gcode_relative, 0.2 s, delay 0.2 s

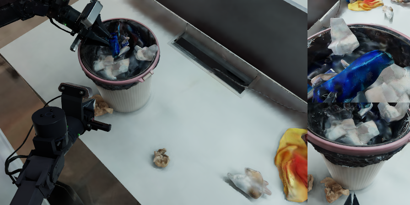R 361 -27 256, 77 46 -45, 51 -86 -1, 0. L 518 94 285, 44 -76 -47, -88 -47 -6, 18. Camera 269 -379 866, 32 35 -88, 74 -67 0

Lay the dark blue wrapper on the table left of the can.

T1 G91 G1 X3.2 Y-2.5 Z8.6 A0.4 B-0.3 C0.5 S0.0
T2 G91 G1 X-3.6 Y6.9 Z5.9 A0.2 B0.0 C1.3 S0.0
